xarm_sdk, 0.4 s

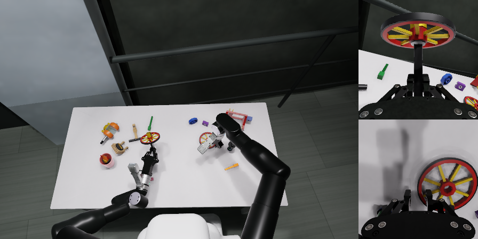R 517 -231 46, 1 0 -100, 80 60 0, 22. L 467 113 138, 97 -26 -2, -23 -90 36, 12. Camera 50 -2 1277, 46 -3 -89, -6 -100 0
right.set_servo_cartesian([516.7, -230.6, 45.5, 179.8, 0.3, 127.1])
right.set_gripper_position(284)
left.set_servo_cartesian([466.8, 113.4, 138.3, 93.9, -68.6, 71.5])
left.set_gripper_position(150)

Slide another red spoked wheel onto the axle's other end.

right.set_servo_cartesian([518.7, -229.4, 47.6, 179.5, 0.4, 127.2])
right.set_gripper_position(280)
left.set_servo_cartesian([468.6, 122.6, 130.7, 94.4, -52.8, 79.0])
left.set_gripper_position(0)
